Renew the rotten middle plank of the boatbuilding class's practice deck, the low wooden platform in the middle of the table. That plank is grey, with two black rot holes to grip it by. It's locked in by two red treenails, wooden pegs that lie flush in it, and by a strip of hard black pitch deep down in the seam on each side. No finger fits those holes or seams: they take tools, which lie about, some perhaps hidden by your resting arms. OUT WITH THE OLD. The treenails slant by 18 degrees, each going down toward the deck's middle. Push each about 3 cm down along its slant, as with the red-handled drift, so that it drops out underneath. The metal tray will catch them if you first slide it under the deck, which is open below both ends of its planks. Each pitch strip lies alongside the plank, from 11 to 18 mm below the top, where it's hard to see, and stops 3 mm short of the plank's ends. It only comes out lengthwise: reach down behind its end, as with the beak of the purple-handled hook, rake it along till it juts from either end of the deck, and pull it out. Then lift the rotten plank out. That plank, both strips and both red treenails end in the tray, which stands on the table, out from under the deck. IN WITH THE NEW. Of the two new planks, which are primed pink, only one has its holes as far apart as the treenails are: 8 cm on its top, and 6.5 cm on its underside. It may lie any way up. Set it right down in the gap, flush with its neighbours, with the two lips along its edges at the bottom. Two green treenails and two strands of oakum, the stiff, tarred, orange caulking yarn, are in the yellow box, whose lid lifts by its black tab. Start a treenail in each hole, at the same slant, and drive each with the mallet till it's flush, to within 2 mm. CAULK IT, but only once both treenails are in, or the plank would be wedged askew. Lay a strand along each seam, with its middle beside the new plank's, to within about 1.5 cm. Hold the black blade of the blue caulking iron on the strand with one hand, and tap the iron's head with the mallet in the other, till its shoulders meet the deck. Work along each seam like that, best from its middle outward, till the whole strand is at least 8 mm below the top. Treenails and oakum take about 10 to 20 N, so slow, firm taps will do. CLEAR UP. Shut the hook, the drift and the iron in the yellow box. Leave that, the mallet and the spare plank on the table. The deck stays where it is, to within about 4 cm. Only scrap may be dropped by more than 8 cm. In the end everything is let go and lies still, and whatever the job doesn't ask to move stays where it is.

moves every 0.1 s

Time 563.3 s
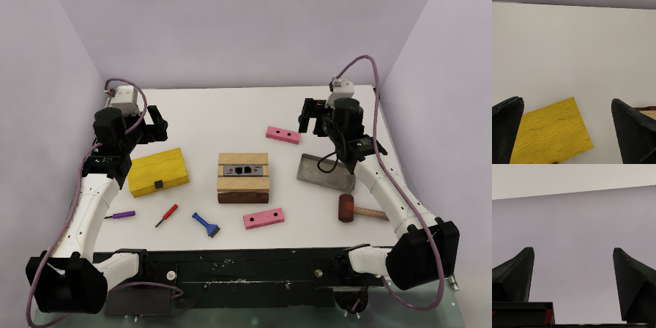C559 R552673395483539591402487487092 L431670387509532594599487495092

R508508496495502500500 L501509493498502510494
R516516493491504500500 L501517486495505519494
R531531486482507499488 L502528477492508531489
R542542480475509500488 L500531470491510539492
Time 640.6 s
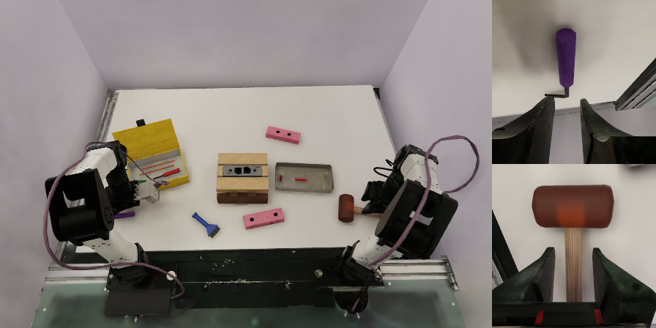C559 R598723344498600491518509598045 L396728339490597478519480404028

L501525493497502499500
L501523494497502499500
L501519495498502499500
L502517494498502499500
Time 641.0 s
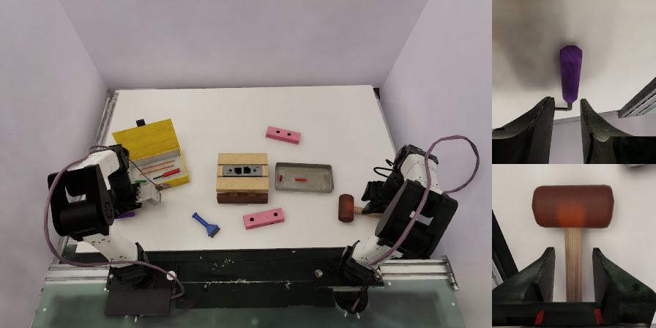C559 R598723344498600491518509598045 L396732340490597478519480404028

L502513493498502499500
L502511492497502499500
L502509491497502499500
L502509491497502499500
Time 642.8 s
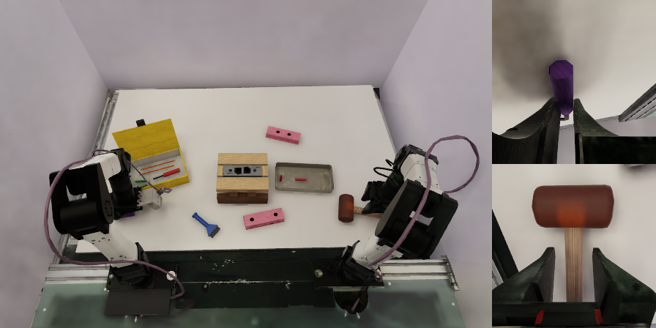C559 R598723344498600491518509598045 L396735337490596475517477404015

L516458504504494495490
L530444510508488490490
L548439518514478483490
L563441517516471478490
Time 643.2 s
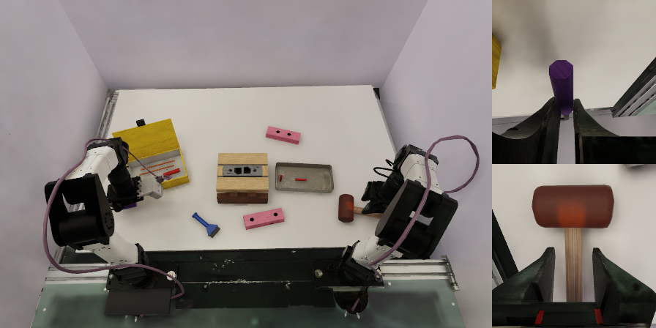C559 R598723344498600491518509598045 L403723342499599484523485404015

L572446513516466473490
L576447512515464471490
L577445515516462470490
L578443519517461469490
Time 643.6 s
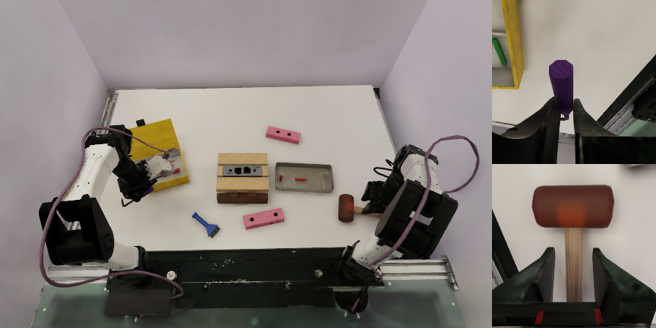C559 R598723344498600491518509598045 L421710345522597504548492412015

L578442521518461468490
L578441525520461468490
L577439530521461467490
L576438532521461467490
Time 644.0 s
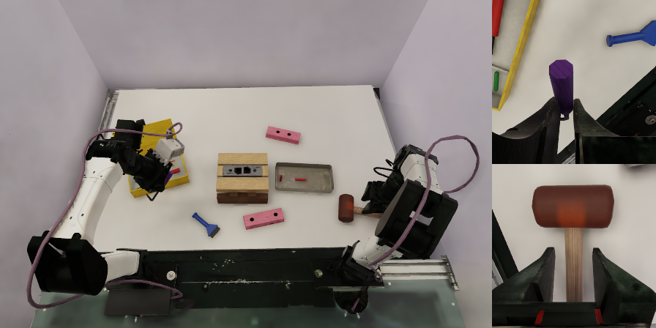C559 R598723344498600491518509598045 L442697350538587530571493430015

L575440532520461466490
L573442532520460466490
L569443535520459466490
L566441539522457465490
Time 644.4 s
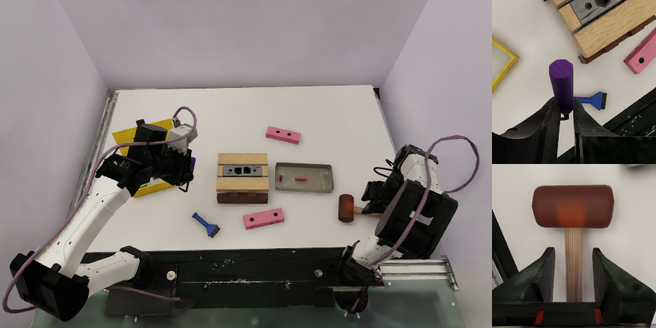C559 R598723344498600491518509598045 L464687353545571554585484450015

L563439542523455464490
L562437543524455463490
L560439544525454461490
L559442545525454460490
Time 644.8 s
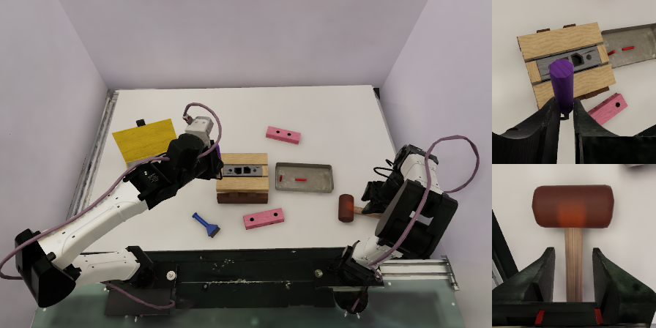C559 R598723344498600491518509598045 L485679360538551577592470474015

L557451545525455458490
L556456544525456456490
L547477541523463455490
L539496537521471456490
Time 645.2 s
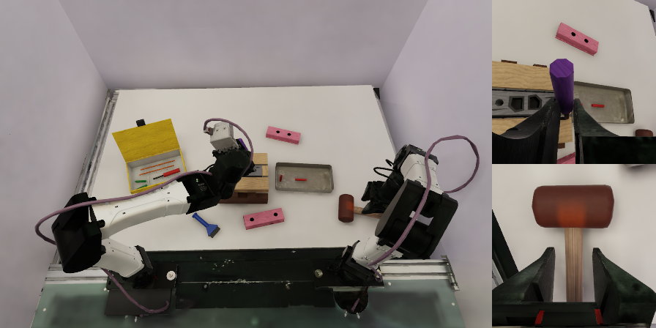C559 R598723344498600491518509598045 L503683369520530593588453497015

L526508533519479459490
L519515529516484463490
L516507522514489467490
L514498517513492470490
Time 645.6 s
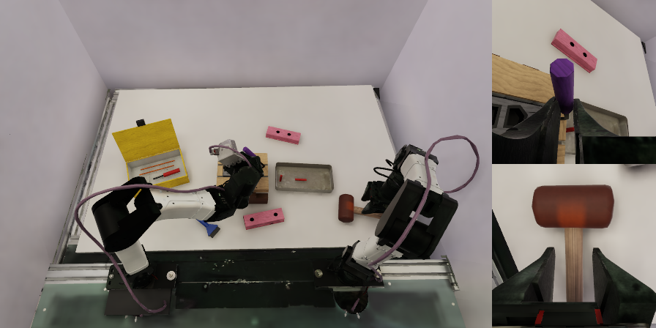C559 R598723344498600491518509598045 L508699376511519598578437503015

L511487512511495475490
L507492508508497482490
L505491505505498487490
L504491504504499490490
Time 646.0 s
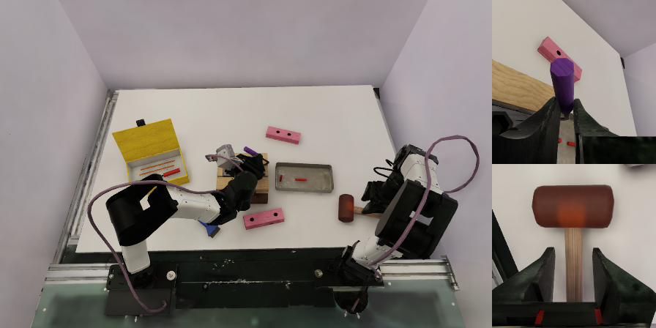C559 R598723344498600491518509598045 L509700378510511599569428501015

L504490503503499492490
L504490503502499493490
L505490502502500494490
L505490503502500494490
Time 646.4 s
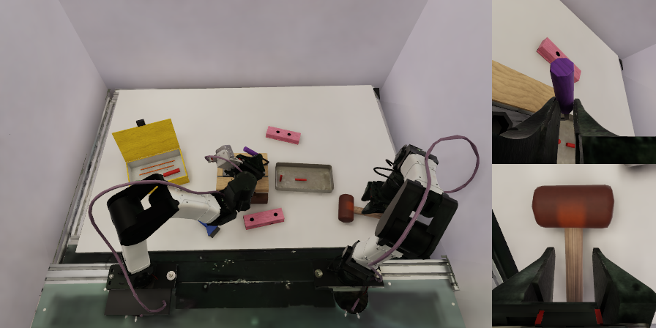C559 R598723344498600491518509598045 L509700378510510599568427500015

L504490503502500494490
L504490502502500495490
L504490502502500496490
L504491501502500497490
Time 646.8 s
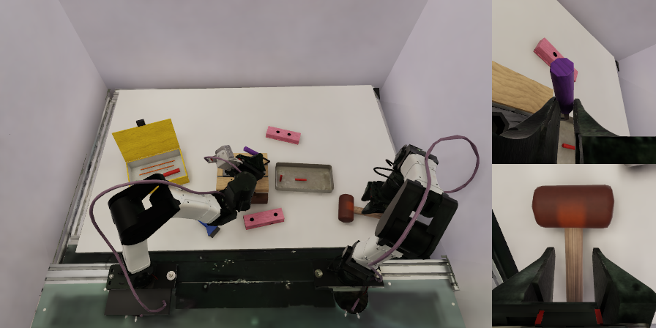C559 R598723344498600491518509598045 L509699378510509599566425500015

L503492502
L503493502
L502495502
L501497501
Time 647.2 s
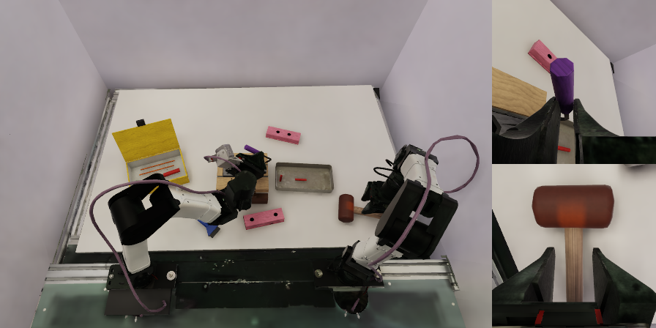C559 R598723344498600491518509598045 L510697378510507599564423499015

hold
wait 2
L501503498
L502505496
L502506496
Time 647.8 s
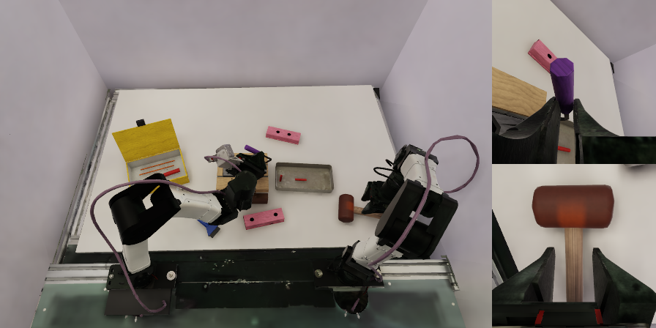C559 R598723344498600491518509598045 L510698379510508599564423499015

L501506496
L500504496
L499502496
L498504497
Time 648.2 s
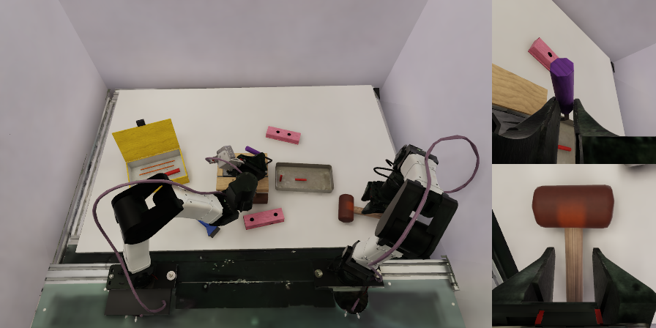C559 R598723344498600491518509598045 L511699378510507599564423499015

L498508497
L496510499501499501490
L493511501
L491509501
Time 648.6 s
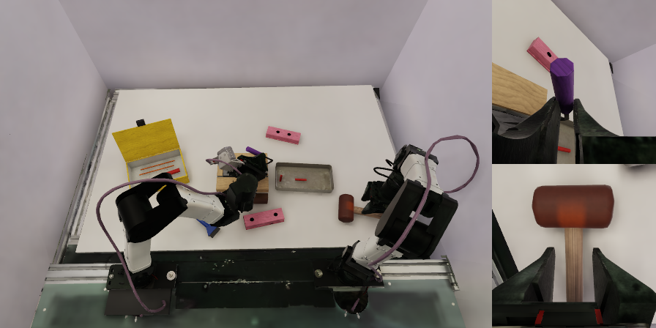C559 R598723344498600491518509598045 L512700379510506599563422498015

L489508501
L490510500
L489514500499499504490
L490518498498499504490
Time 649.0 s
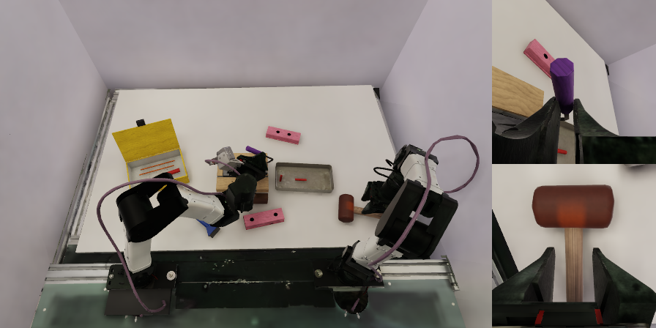C559 R598723344498600491518509598045 L512699379510505599561421497015

L492522496498500504490
L492520496498500505490
L492516496499500504490
L492516496498500505490
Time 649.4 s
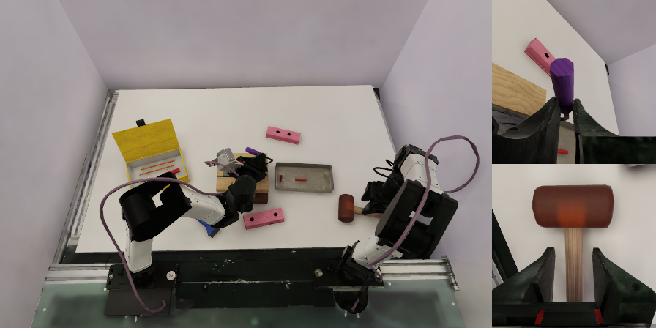C559 R598723344498600491518509598045 L512700379510504599561421497015

L492516496498500505490
L492516496498500506490
L492516496498500506490
L493515496497500506490
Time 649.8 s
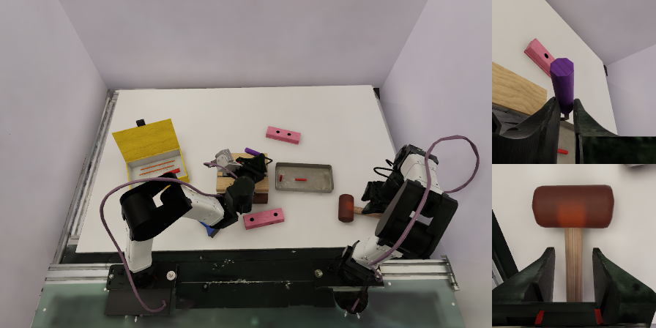C559 R598723344498600491518509598045 L511701378511503599560420496015

L494515497497500507490
L495514498497500507490
L498506500498500503490
hold
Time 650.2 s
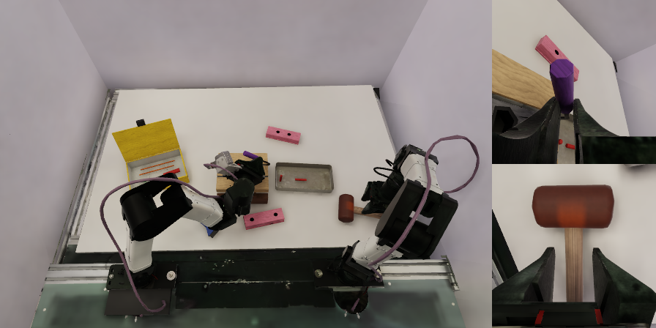C559 R598723344498600491518509598045 L509704378510506599564423498015

hold
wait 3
L495499502
L489499504500499500490
L484499505
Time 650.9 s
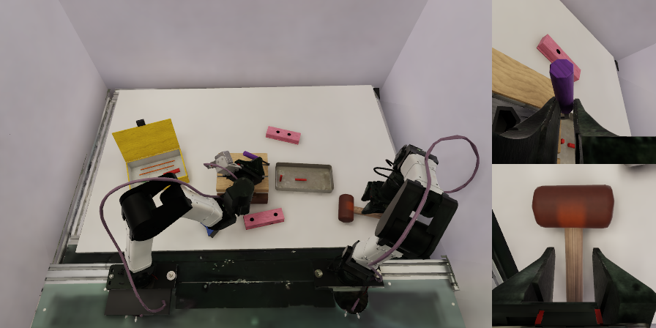C559 R598723344498600491518509598045 L509705378511507599564423498015

L479499506
L476500505
L474499505
L469499505501496501490
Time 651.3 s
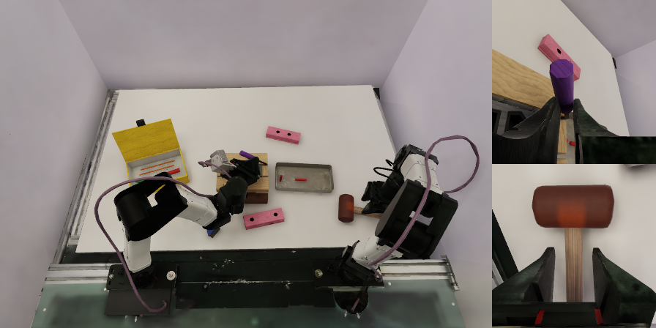C559 R598723344498600491518509598045 L506705378514507599563422497015

L465499505501495502490
L463499505501495503490
L463499505501495503490
L461499505501494503490
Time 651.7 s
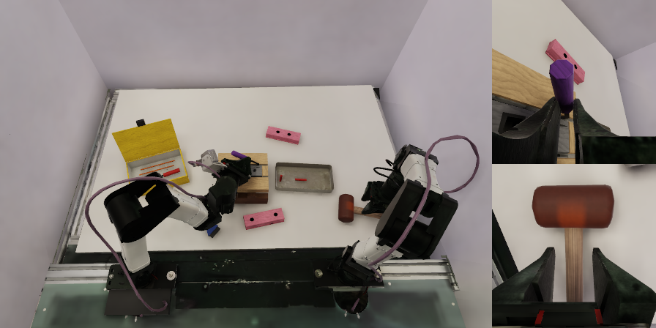C559 R598723344498600491518509598045 L499705378515507599562421496015

L463499505501494503490
L462498505502493503490
L462498505502493504490
L470498505502494504490
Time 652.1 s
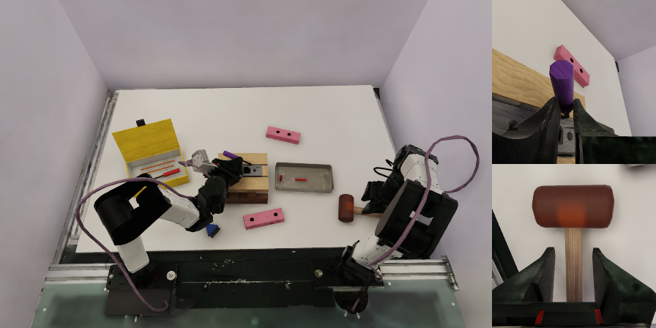C559 R598723344498600491518509598045 L493705378515508599562421496015

L476498505502494503490
L481498505502494503490
L482498505502493503490
L490495502501494503490
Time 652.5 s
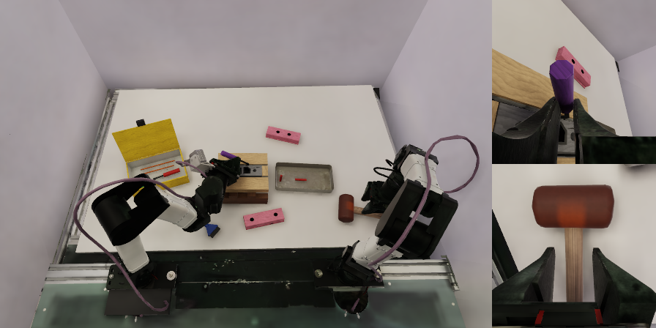C559 R598723344498600491518509598045 L492705378516507599562422496015

L498493499501494503490
L501486500501495503490
L505480500501495502490
L506472501502496501490
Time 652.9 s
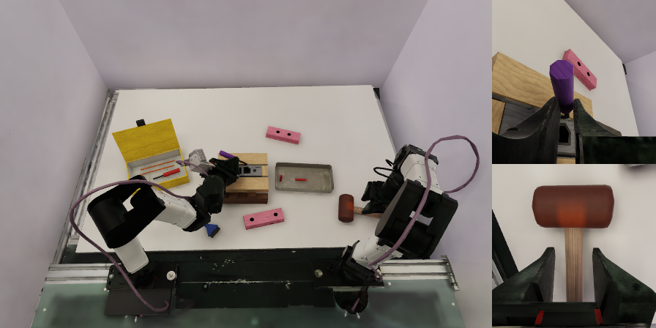C559 R598723344498600491518509598045 L490704378511510599566425500015

L508465500503497499490
L509466500504499496490
L511468501505500494490
L513473501505501493490
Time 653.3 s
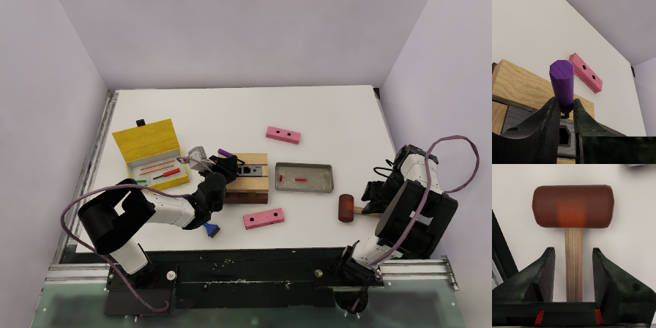C559 R598723344498600491518509598045 L489702378508512599569428503015

L513475501505501492490
L514474501505501492490
L514474501505502492490
L513475501505502492490
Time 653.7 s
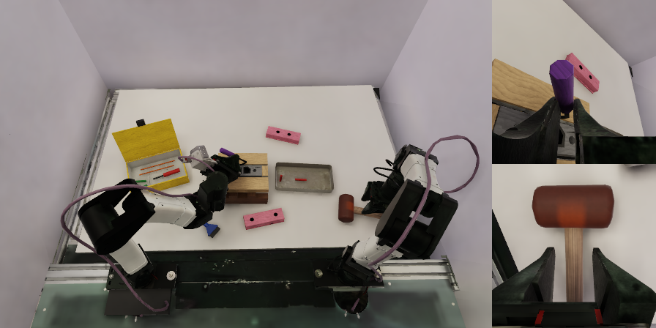C559 R598723344498600491518509598045 L491700378509510599568427502015

L507480501504501493490
L503488500503500495490
L502493500502500496490
L502495500501500497490
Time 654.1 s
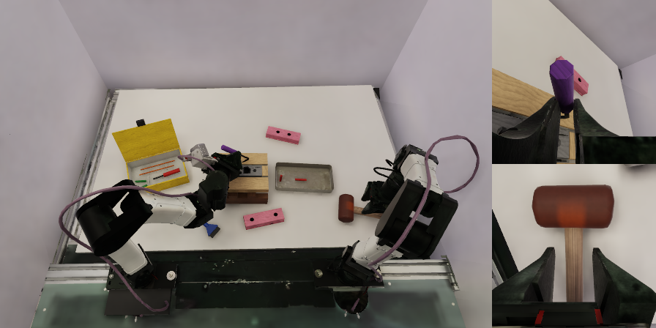C559 R598723344498600491518509598045 L492696378510507599566425499015

L501498501
L500499501
hold
hold
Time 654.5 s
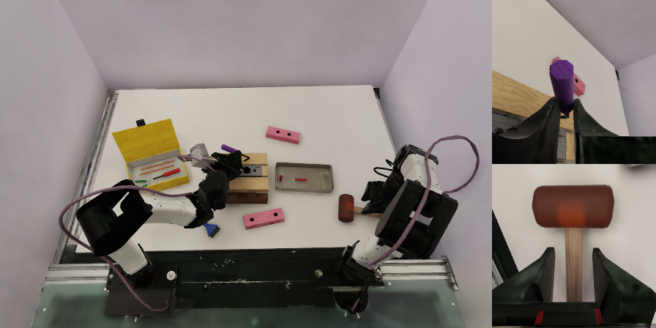C559 R598723344498600491518509598045 L493696378510507599565424499015

hold
L499493499
L499486498500499500490
L508486488501498495490
L517491477501496490490
L531506470499499490490
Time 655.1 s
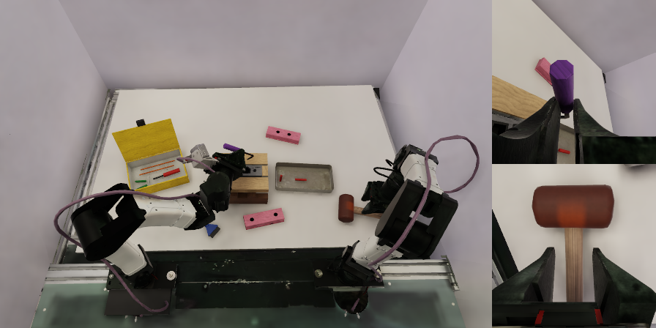C559 R598723344498600491518509598045 L497690374510503599558419497015

L538513471498500490490
L532522481497500492490
L524527487497499494490
L511527494498498497490
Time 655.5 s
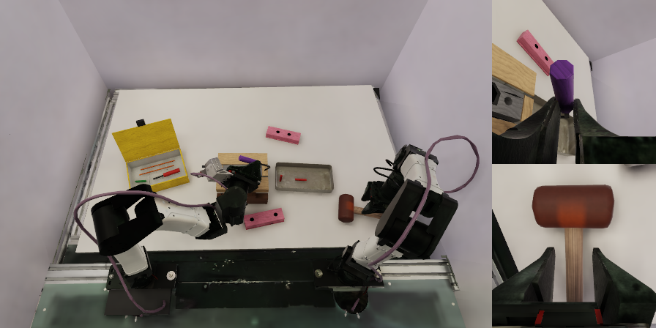C559 R598723344498600491518509598045 L508694367513504599551414497015

L504526498
L501517500
L499512500
L499509499
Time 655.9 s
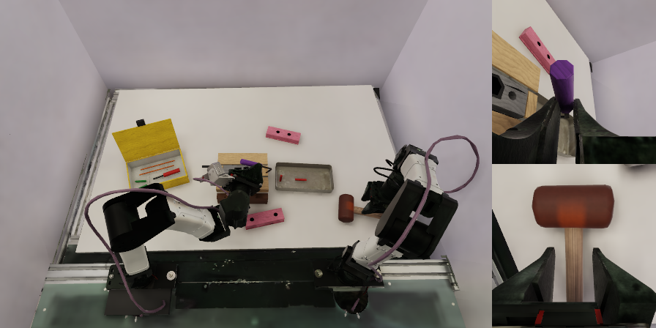C559 R598723344498600491518509598045 L508696367511503599548412497015

L499510499
L500512499498501503490
L500513499498501504490
L500513499498501504490
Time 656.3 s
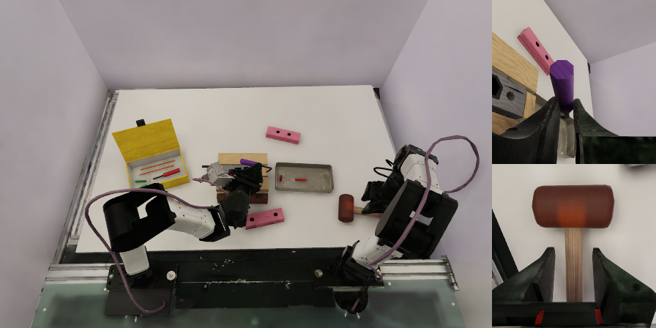C559 R598723344498600491518509598045 L508696367511503599548412497015

L500512499498501504490
L499509499499501503490
L499506498
L499505498
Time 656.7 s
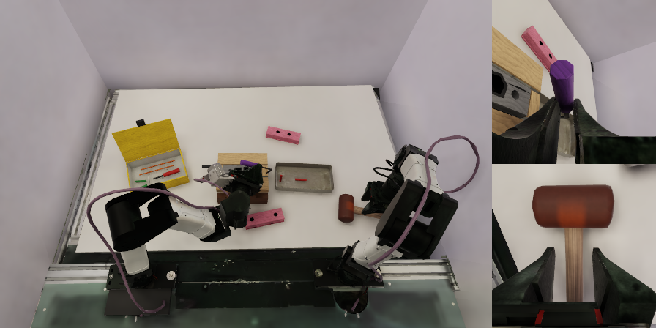C559 R598723344498600491518509598045 L508698367511504599549413498015

L499505499
L498505499
L498504499
L499502499
hold
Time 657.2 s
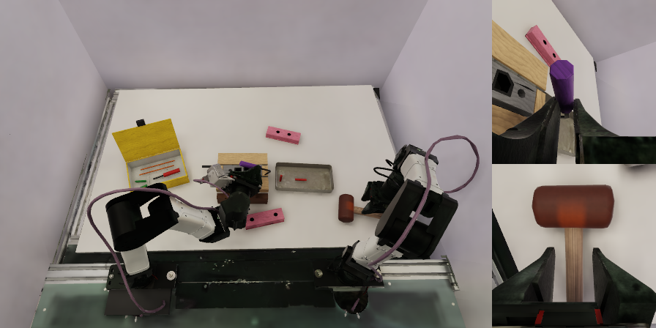C559 R598723344498600491518509598045 L508699366511505599550413499015

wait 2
L500500501499501500490
L499502503
L499504503498503500490
L499504503497503500490
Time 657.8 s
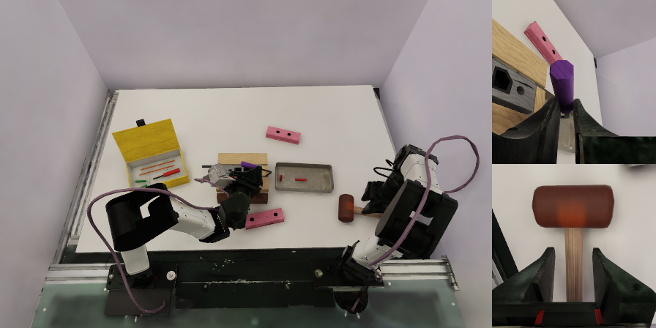C559 R598723344498600491518509598045 L509700366514506599551414498015

L499504502498503500490
L497500503
L496501504
L496504504
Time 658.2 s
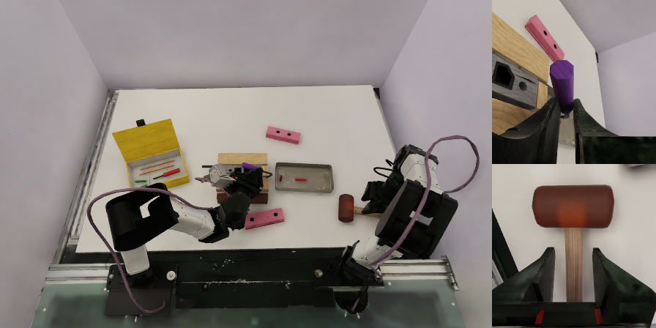C559 R598723344498600491518509598045 L509701366516507598551414497015

L495505504
L494506505
L493507506
L492507507
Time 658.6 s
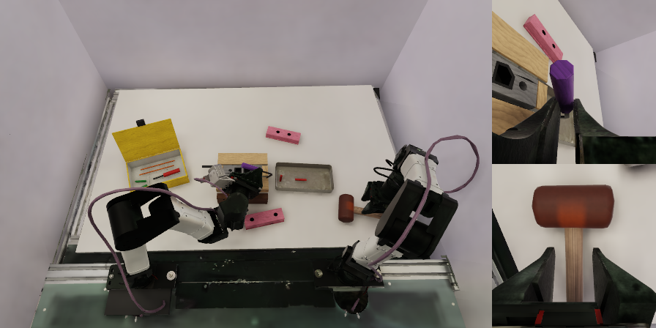C559 R598723344498600491518509598045 L509701366517506598550413496015

L491508508
L490509508
L490513507498497501490
L491517506498497502490
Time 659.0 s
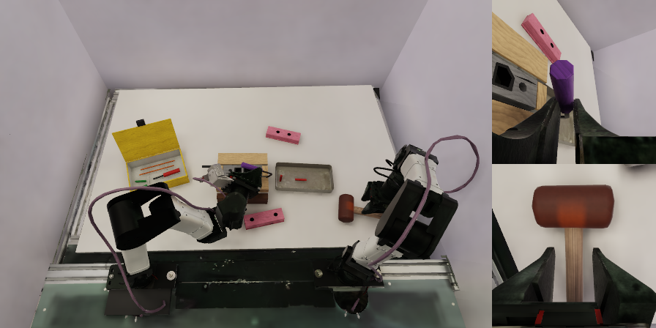C559 R598723344498600491518509598045 L509702366518505598548413495015

L491517506498497502490
L491516506498497503490
L491516505497497504490
L491515505497497505490
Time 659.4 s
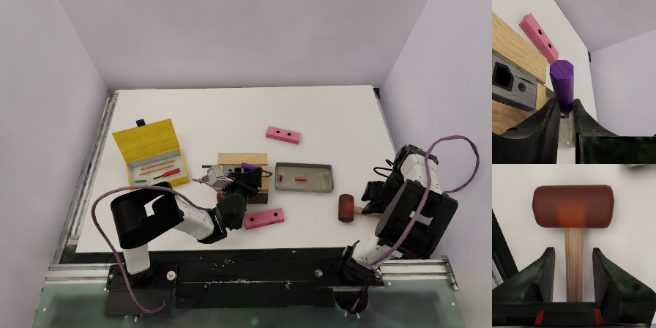C559 R598723344498600491518509598045 L509702366518504598546411495015

L491515505497497505490
L491515505497497505490
L491515505497497505490
L492514504497498506490
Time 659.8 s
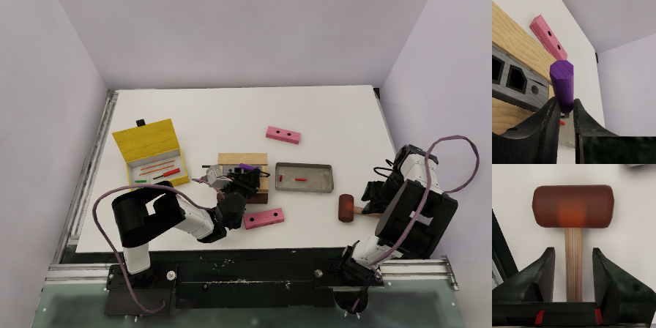C559 R598723344498600491518509598045 L507705367516507598549413498015

L497504501
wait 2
L495499501
L491499501
L486499504
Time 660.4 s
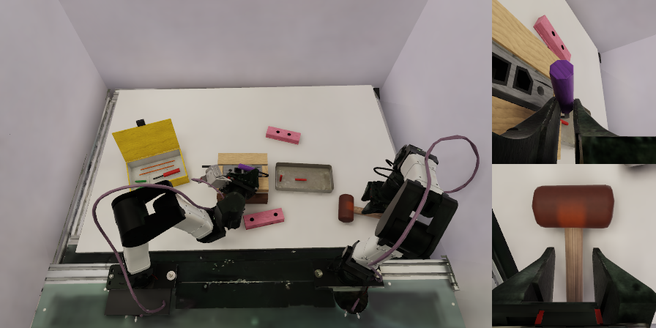C559 R598723344498600491518509598045 L506706367517508598549413498015

L482499506
L481499508
L478499509
L473499509501497502490
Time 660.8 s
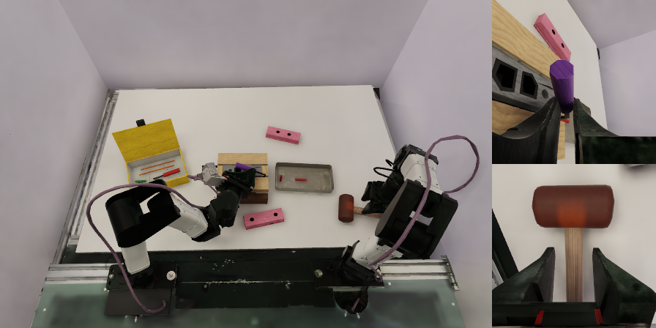C559 R598723344498600491518509598045 L504706368521508597548413497015

L467499508502495502490
L464499507502494502490
L463499507502493503490
L463498507502494503490
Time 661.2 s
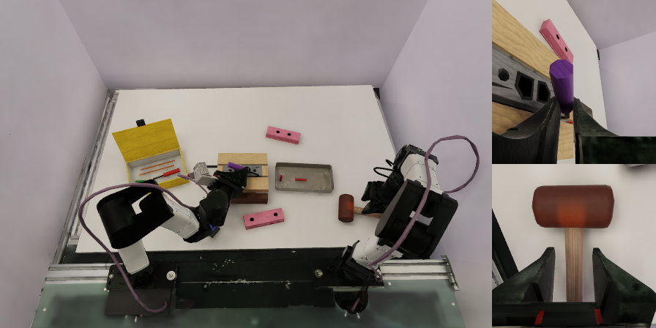C559 R598723344498600491518509598045 L498706368523508597547412496015

L463498507502494503490
L458498507502492504490
L456498508502490504490
L462498509502489504490
